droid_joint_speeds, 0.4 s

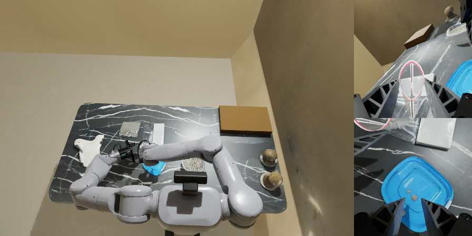R joints -15 -104 -18 -76 152 4 -71, 322 204 72, 25 6 -97, 22 -98 0, 22. L joints 69 -26 -30 -64 -34 -59 -28, 411 268 92, 52 -84 -17, -77 -37 -51, 33. Camera -154 38 1305, 54 2 -84, 4 -100 0

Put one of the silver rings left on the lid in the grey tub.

[-0.17, -0.06, -0.13, 0.21, -0.09, 0.02, 0.16, 0.72, 0.00, 0.00, 0.00, 0.00, 0.00, 0.00, 0.00, 0.76]
